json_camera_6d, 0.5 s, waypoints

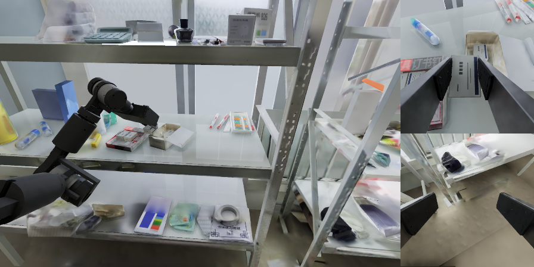R 606 495 530, 36 26 90, 86 26 -43, 86. L -215 -39 829, 27 31 91, 92 20 -34, 33. Base. Head 30 29. Camera 464, 1 -88 -48
{"right": {"position": [0.606, 0.495, 0.530], "rotation": [0.347, -0.929, 0.128, 0.865, 0.264, -0.427], "gripper": 0.086}, "left": {"position": [-0.215, -0.039, 0.829], "rotation": [0.293, -0.927, 0.235, 0.918, 0.204, -0.340], "gripper": 0.033}, "base": [0.000, 0.000, 0.000], "head": [0.523, 0.505]}

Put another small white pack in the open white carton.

{"right": {"position": [0.607, 0.495, 0.530], "rotation": [0.346, -0.929, 0.129, 0.865, 0.263, -0.428], "gripper": 0.086}, "left": {"position": [-0.169, -0.037, 0.835], "rotation": [0.314, -0.918, 0.244, 0.908, 0.215, -0.361], "gripper": 0.026}, "base": [0.000, 0.000, -0.002], "head": [0.520, 0.504]}
